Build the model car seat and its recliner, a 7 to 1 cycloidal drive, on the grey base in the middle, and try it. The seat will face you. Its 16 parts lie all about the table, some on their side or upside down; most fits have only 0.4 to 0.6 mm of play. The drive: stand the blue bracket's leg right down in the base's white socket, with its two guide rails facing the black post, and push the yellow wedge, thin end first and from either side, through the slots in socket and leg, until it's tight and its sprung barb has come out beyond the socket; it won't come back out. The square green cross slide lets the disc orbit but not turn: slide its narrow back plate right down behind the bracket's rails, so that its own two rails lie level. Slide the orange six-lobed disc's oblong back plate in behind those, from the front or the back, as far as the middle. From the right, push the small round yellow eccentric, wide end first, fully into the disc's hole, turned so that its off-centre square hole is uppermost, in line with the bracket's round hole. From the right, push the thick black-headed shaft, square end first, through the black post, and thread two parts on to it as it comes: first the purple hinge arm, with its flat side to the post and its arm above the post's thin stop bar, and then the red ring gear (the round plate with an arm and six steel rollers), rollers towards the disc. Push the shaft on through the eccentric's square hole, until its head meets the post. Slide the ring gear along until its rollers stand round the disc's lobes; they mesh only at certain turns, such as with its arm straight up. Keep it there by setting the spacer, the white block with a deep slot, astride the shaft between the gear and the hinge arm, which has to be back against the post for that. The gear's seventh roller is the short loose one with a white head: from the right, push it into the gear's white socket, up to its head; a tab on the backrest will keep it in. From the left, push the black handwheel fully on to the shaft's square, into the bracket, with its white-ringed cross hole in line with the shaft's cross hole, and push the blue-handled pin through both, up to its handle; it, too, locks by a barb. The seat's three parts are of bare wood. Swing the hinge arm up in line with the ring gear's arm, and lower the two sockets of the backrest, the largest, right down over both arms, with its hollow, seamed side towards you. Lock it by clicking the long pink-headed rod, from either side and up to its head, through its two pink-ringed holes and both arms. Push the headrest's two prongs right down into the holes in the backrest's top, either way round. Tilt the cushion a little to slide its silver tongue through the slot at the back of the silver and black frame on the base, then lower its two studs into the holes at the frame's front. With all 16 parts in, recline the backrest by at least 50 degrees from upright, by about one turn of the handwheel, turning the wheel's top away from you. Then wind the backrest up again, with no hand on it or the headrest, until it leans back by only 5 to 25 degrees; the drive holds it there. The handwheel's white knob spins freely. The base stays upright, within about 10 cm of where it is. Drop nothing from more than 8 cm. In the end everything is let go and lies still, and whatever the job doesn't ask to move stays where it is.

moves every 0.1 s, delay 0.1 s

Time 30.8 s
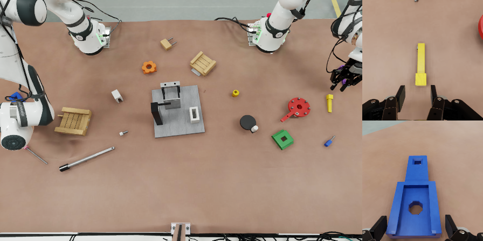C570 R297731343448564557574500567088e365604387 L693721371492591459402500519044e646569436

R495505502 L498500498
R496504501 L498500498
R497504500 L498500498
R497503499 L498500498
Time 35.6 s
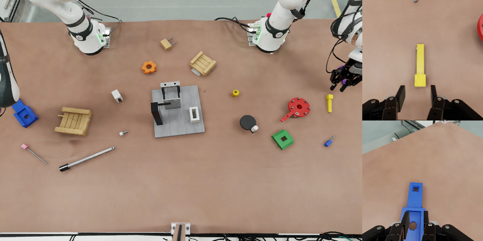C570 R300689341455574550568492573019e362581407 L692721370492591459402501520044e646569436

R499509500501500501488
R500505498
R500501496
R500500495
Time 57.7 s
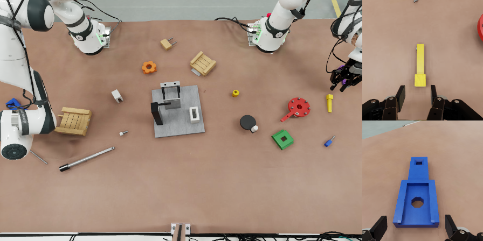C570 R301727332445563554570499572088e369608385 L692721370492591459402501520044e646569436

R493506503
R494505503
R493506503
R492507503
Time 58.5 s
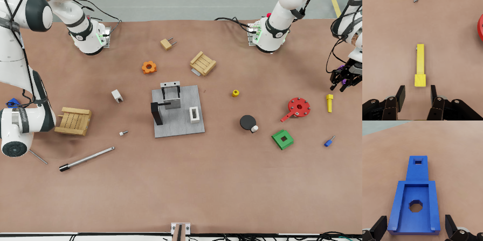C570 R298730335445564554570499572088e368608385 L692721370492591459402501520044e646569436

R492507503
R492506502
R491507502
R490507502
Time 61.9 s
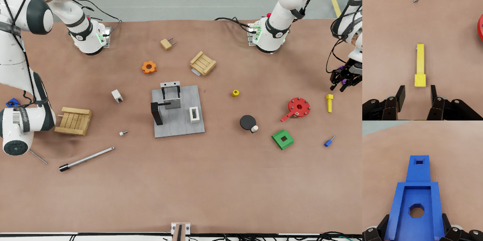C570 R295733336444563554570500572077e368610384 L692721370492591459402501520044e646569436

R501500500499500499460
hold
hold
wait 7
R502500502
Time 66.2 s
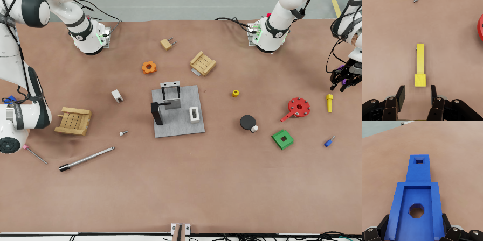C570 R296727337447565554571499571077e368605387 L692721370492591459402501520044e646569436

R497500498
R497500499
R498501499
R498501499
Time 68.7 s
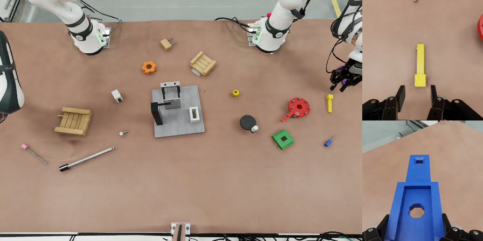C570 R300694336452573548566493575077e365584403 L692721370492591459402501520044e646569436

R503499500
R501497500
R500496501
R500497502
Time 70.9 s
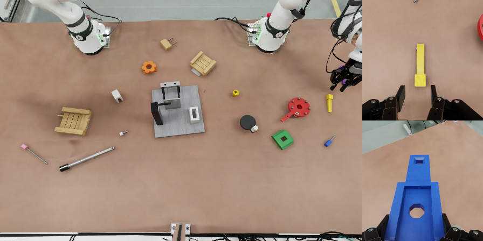C570 R306664336460583539556489582077e362572421 L692721370492591459402501520044e646569436

R555436501496495485490
R561440500497495486490
R560452500497496487490
R557462500498496488490
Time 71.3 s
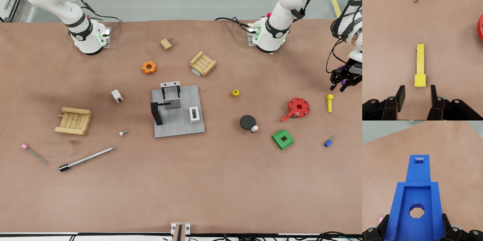C570 R320645336469589533550486585077e361568431 L692721370492591459402501520044e646569436

R553469500498497489490
R540478500499498491490
R541481500499498491490
R545482501499498491490
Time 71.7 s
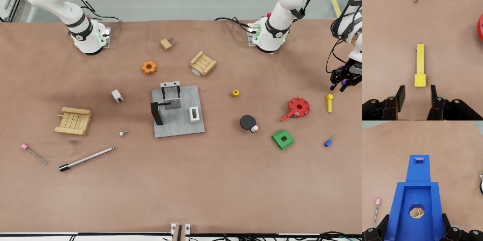C570 R333637336475592529546485588077e361567435 L692721370492591459402501520044e646569436

R552481501499498490490
R544483502499498492490
R546484502499499492490
R549486503498499491490
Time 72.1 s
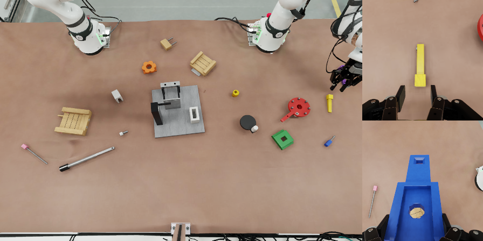C570 R344634336479594527541483590077e362566436 L692721370492591459402501520044e646569436

R555487503498499490490
R546488503498500492490
R547490504498500492490
R549491505499500491490
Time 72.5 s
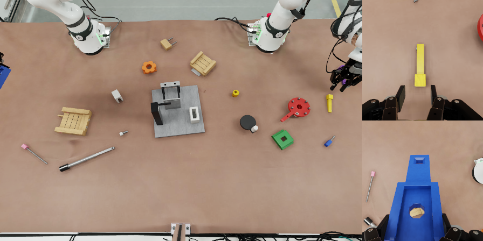C570 R356633336484596524537483591077e363566438 L692721370492591459402501520044e646569436

R555493505498500490490
R546494505499501492490
R547494504498500492490
R550495504498500491490
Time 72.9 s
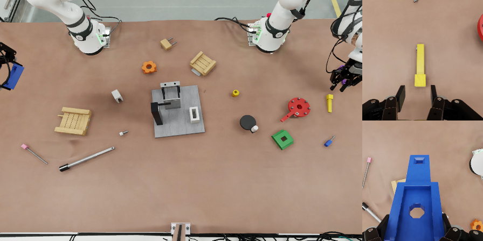C570 R368632336489597523533482592077e364565439 L692721370492591459402501520044e646569436

R555495503497500490490
R546496503497501492490
R547496504497500491490
R549497505497500490490
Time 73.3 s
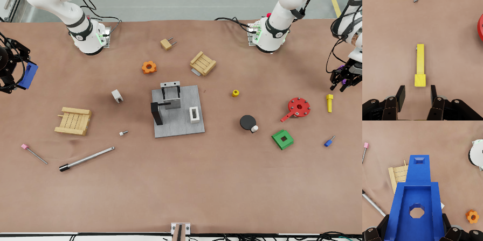C570 R380632336494598521530482594077e365565439 L692721370492591459402501520044e646569436

R555497505497500489490
R546497505498501491490
R547497506498500491490
R549496505498500491490
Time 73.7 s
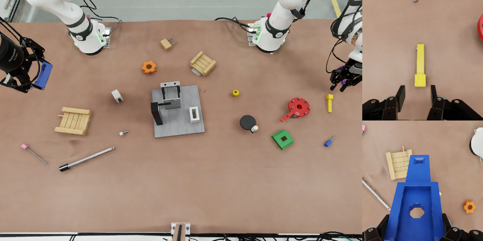C570 R392632336500598519526482595077e366565440 L692721370492591459402501520044e646569436

R554496505498500490490
R546496505498501491490
R547497505498500491490
R549497505498500490490
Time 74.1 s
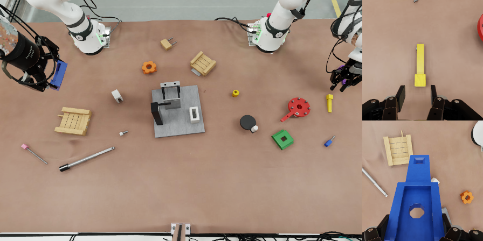C570 R405632337505598516522483596077e367565440 L692721370492591459402501520044e646569436

R554497505498500489490
R545496505499501491490
R546496504499501491490
R549496504499500491490
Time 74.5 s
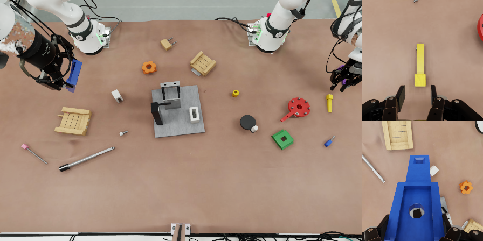C570 R417632337511598514518484597077e368565441 L692721370492591459402501520044e646569436

R555497503499500490490
R547498502500500491490
R548499501500500491490
R550499499500500490490
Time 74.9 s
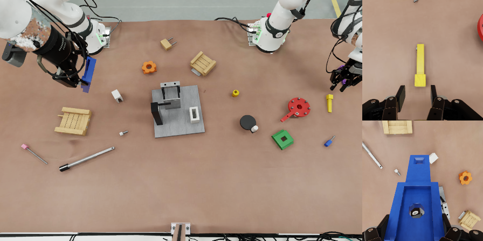C570 R429631339517598512514485598077e369565441 L692721370492591459402501520044e646569436

R556500498500500490490
R548500498500501491490
R549500498500501491490
R552499498500500491490
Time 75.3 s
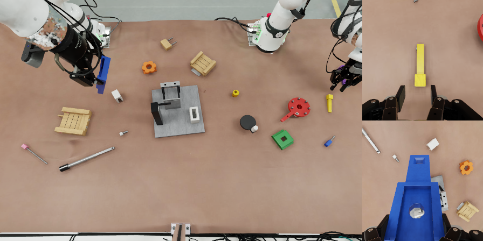C570 R440631339523597510510487599077e371566440 L692721370492591459402501520044e646569436

R557499498500500490490
R548498498501500491490
R550499497501500491490
R552499495501500491490
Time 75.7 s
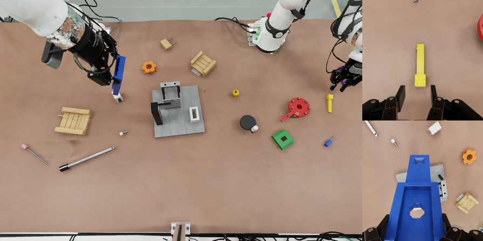C570 R452632340528596509507489599077e373566439 L692721370492591459402501520044e646569436

R558498495501500490490
R551497495501500491490
R552499494501499491490
R554500494501499490490
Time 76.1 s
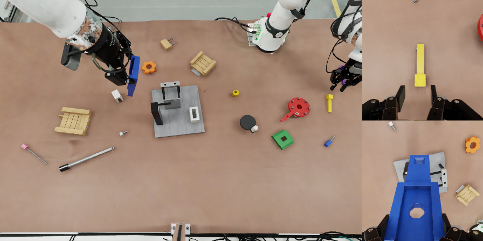C570 R464633341533594508504490599077e376567437 L692721370492591459402501520044e646569436

R559501494501499489490
R550500494501499491490
R551503494500498491490
R553504493500498490490
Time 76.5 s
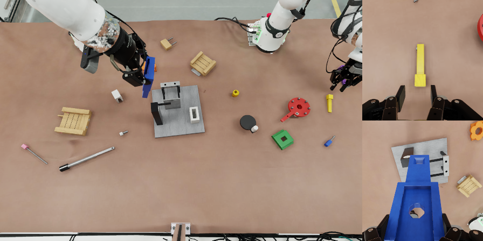C570 R476635341539592507502492600077e379568435 L692721370492591459402500520044e646569436

R558506494500497489490
R549505494501498490490
R549509494501498490490
R549513493501497490490
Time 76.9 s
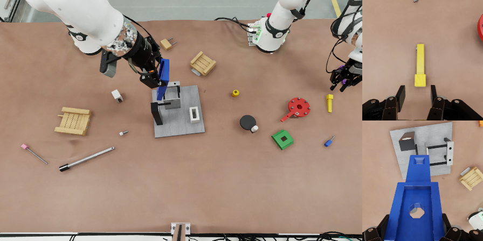C570 R487639341544590506498494600077e383570432 L692721370492591459402500520044e646569436

R552517494500497489490
R544513494501498490490
R541519494501498490490
R538524494501498489490
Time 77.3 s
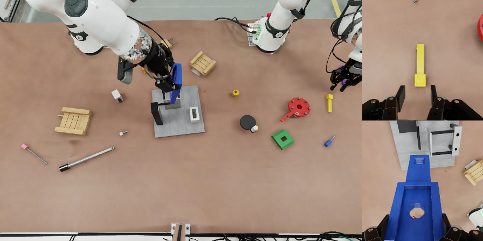C570 R498645341549587506495496600077e387573429 L692721370492591459402500520044e646569436

R538530494500497489490
R531526495500498491490
R528530497501499491490
R527532498501499490490
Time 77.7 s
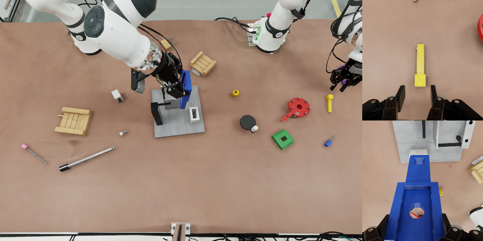C570 R505654340554584507491498600077e391576425 L692721370492591459402500520044e646569436

R527534498500499489490
R522529498501499491490
R518527498501500492490
R515522497502500493490
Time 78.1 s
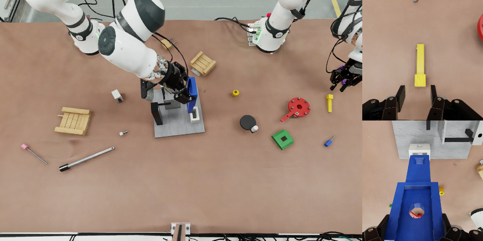C570 R511665341559581507487501599077e394579422 L692721370492591459402500520044e646569436

R513518496502501493490
R512515496502501494490
R511512496502501494490
R510510497502502495490
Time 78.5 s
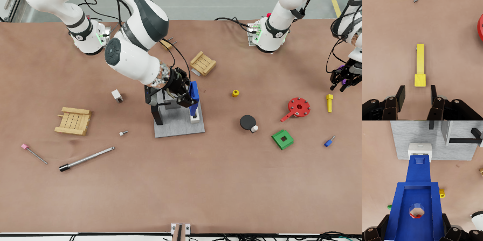C570 R513672341561579507486502599077e396581419 L692721370492591459402500520044e646569436

R509508497502502495490
R508507497503502495490
R508507497503502495490
R507507497503502495490
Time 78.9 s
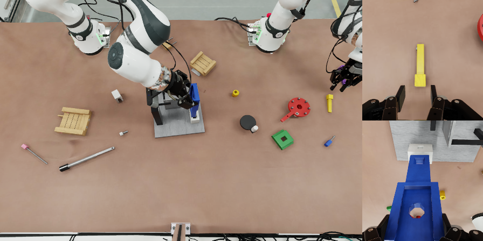C570 R513675341561579507486502599077e397582418 L692721370492591459402500520044e646569436

R507505497502502495490
R507502497502502496490
R507500497503502496490
R507498497503502496490
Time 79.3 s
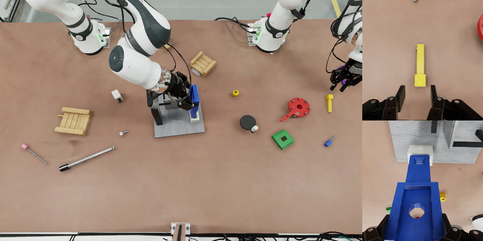C570 R513678341561579507485502599077e397583417 L692721370492591459402500520044e646569436

R507498497503502496490
R507498497503502496490
R507498497502502496490
R506499497501501497490
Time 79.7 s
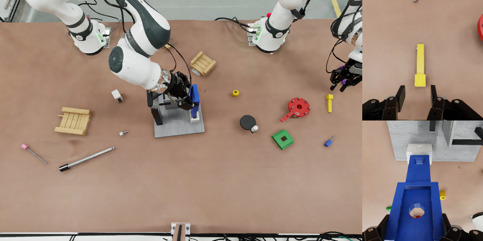C570 R514677341563578508487501599077e397583417 L692721370492591459402500520044e646569436

R505499497
R504499498
R504498498
R503498498
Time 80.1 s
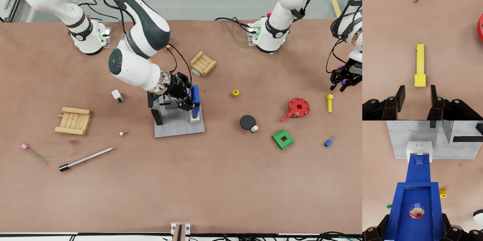C570 R515677340564576508487500599077e397584416 L692721370492591459402500520044e646569436

R502499499
hold
hold
hold
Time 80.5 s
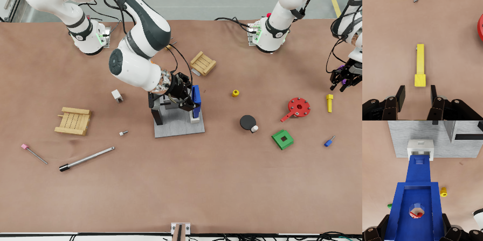C570 R515677340564576508487501599077e397584416 L692721370492591459402500520044e646569436

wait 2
R498500501
R497500502500501501490
R497500502
R497501502
R497502502
R497502502
R497502502
R497503502
R497503502
R497503502
R497503502
R497502502
R497501502
R498499501
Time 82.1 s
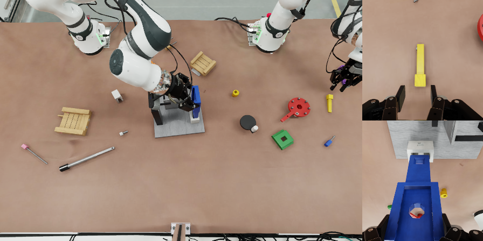C570 R515678340564576507488501599077e398584416 L692721370492591459402500520044e646569436

R498498501
R498498501
R498498501
R498498501
R498498501
R498498501
R499497501
R498497501
R498498502
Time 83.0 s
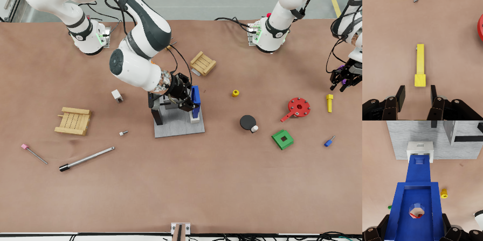C570 R515678340564577507488501599077e398584416 L692721370492591459402500520044e646569436

R498499502
hold
hold
hold
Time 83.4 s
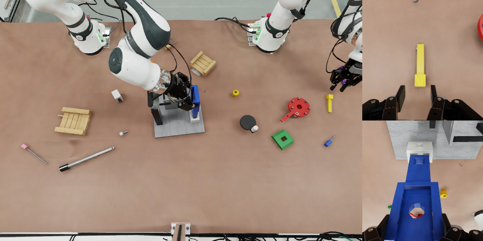C570 R514678340564577507488501599077e397583417 L692721370492591459402500520044e646569436

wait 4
R501501500
hold
R501501500
R501502500
R501503499
R501504499
R501505499
R501505499
R501506499
R501506499
R502506498
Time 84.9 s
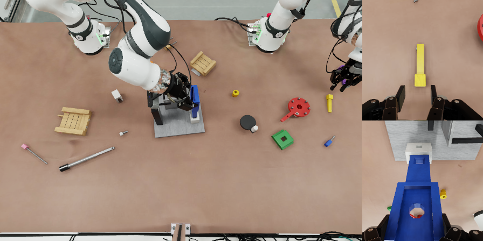C570 R514678341563577507488500599077e397583417 L692721370492591459402500520044e646569436

R502506498
R502506498
R502506498
R502506498
R502506498
R502506498
R502506498
R502506498
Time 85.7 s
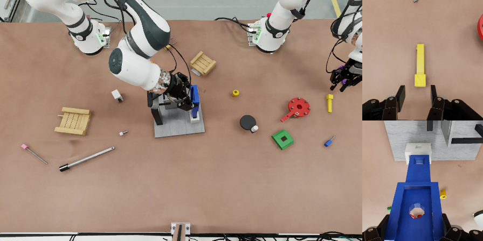C570 R514679341564577507489500599077e397583417 L692721370492591459402500520044e646569436

R502506498
R502506498
R502506498
R502506497
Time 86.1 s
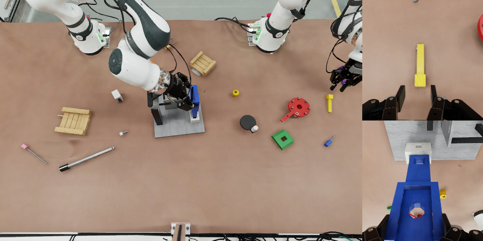C570 R514679341564577507488500599077e397583417 L692721370492591459402500520044e646569436

R501506497
R501506497
R502502497
R502499497
R502497497
R502496497
R502495497
R502495497
R502495497
R502495497
R502495497
R502495497
R502495498
R501495498
R501495499
R500495500
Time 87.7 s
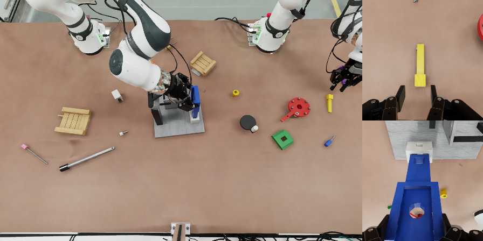C570 R515679340564576507488500599077e397584416 L692721370492591459402501520044e646569436

R499495501
R499497502
R499498502
R499498503
